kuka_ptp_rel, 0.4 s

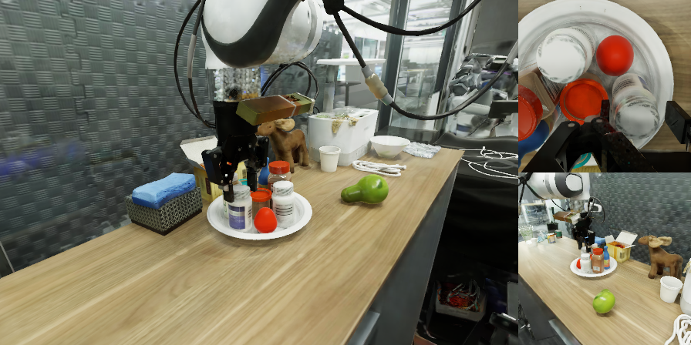R joints 15 23 -4 -102 1 123 10, 634 128 80, -1 0 -100, 0 100 0, 52. Camera 299 432 298, 64 -68 -37, -73 -68 -3

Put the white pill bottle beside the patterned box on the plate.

PTP_REL {A1 0.25, A2 -5.26, A3 0.15, A4 -0.50, A5 -0.38, A6 -4.69, A7 0.45}
GRIP(83.0)
